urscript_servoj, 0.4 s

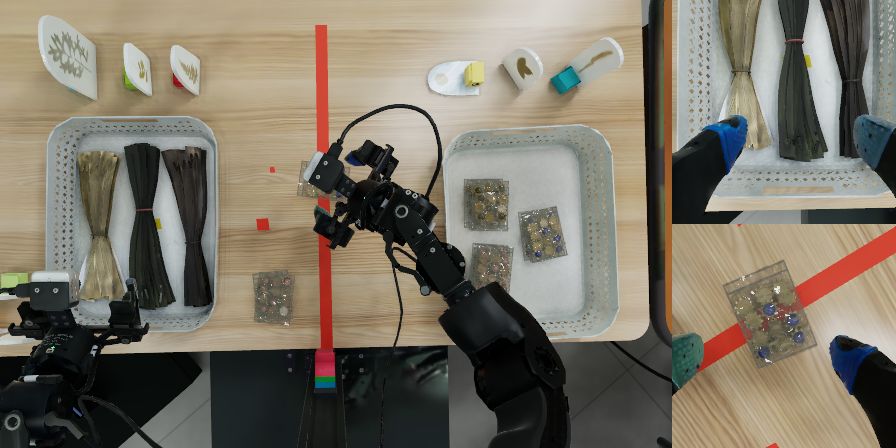R joints 40 15 -58 52 32 26 -36, 361 -24 57, 27 43 -86, 85 -53 1, 80. L joints 37 -41 -24 114 -46 -2 50, 226 295 153, 57 -2 -82, -2 -100 1, 70. Camera 302 -13 855, 0 -1 -100, -3 -100 1
servoj([0.6953, 0.2701, -1.0180, 0.9038, 0.5585, 0.4495, -0.6329]) # right
rq_move(39) # right
servoj([0.6478, -0.7098, -0.4133, 1.9908, -0.8113, -0.0335, 0.8800]) # left
rq_move(68) # left

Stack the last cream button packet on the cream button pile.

servoj([0.7339, 0.2163, -1.0376, 0.8090, 0.5375, 0.4873, -0.5954]) # right
rq_move(36) # right
